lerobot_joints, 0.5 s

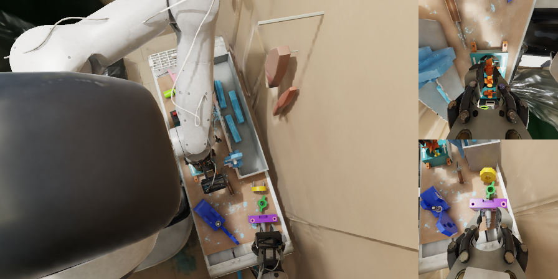R joints 5 -34 -54 -87 -41 -22 -29, 361 -194 55, 17 80 -57, 98 -19 2, 29. L joints -9 -71 43 -119 12 18 -41, 219 56 57, 3 -15 -99, -100 -8 -2, 13. Camera 216 -62 1056, 5 18 -98, 97 -25 0
{"right_j1.pos": 5.2, "right_j2.pos": -34.0, "right_j3.pos": -53.8, "right_j4.pos": -87.4, "right_j5.pos": -41.0, "right_j6.pos": -22.5, "right_j7.pos": -28.5, "right_grip.pos": 24, "left_j1.pos": -9.4, "left_j2.pos": -70.6, "left_j3.pos": 42.9, "left_j4.pos": -119.1, "left_j5.pos": 12.3, "left_j6.pos": 17.8, "left_j7.pos": -41.4, "left_grip.pos": 11}

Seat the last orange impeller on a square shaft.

{"right_j1.pos": 5.2, "right_j2.pos": -34.0, "right_j3.pos": -53.8, "right_j4.pos": -87.4, "right_j5.pos": -41.0, "right_j6.pos": -22.5, "right_j7.pos": -28.5, "right_grip.pos": 25, "left_j1.pos": -8.3, "left_j2.pos": -71.2, "left_j3.pos": 43.4, "left_j4.pos": -117.9, "left_j5.pos": 12.8, "left_j6.pos": 17.9, "left_j7.pos": -40.8, "left_grip.pos": 0}
